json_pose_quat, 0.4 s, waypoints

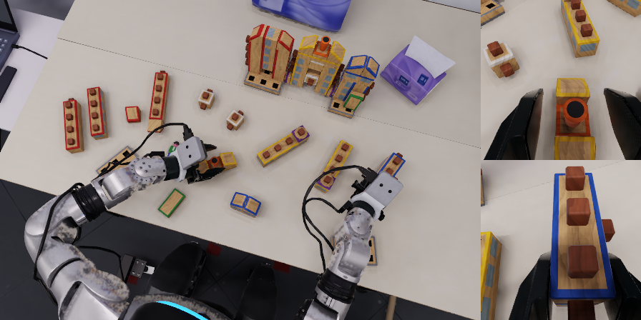R 437 -219 60, 83 -21 -51, -25 -97 -1, 31. L 331 129 68, 63 -60 -50, -69 -72 0, 48. Camera 137 -22 857, 26 12 -96, 43 -90 0
{"right": {"position": [0.437, -0.219, 0.060], "rotation": [0.059, 0.862, -0.111, 0.491], "gripper": 0.031}, "left": {"position": [0.331, 0.129, 0.068], "rotation": [0.186, 0.804, -0.321, 0.465], "gripper": 0.048}}

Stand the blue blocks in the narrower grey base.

{"right": {"position": [0.431, -0.228, 0.077], "rotation": [0.035, 0.858, -0.190, 0.476], "gripper": 0.000}, "left": {"rotation": [0.187, 0.803, -0.322, 0.465], "gripper": 0.049}}
